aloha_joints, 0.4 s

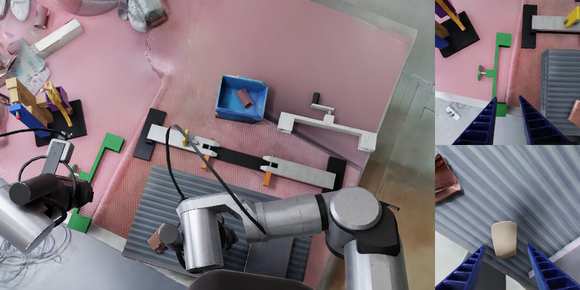R joints -83 -17 81 -105 -73 86 -20, 204 42 86, 0 -1 -100, 59 -81 0, 66. L joints 11 66 20 -139 61 85 59, 310 354 188, 44 -2 -90, -5 -100 0, 36. Camera 137 17 1105, 31 4 -95, 13 -99 0
[0.190, 1.145, 0.352, -2.422, 1.063, 1.486, 1.033, 0.35, -1.455, -0.302, 1.406, -1.826, -1.274, 1.508, -0.347, 0.64]

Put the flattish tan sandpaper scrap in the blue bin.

[0.190, 1.145, 0.352, -2.422, 1.063, 1.486, 1.033, 0.36, -1.439, -0.292, 1.426, -1.808, -1.256, 1.490, -0.355, 0.65]
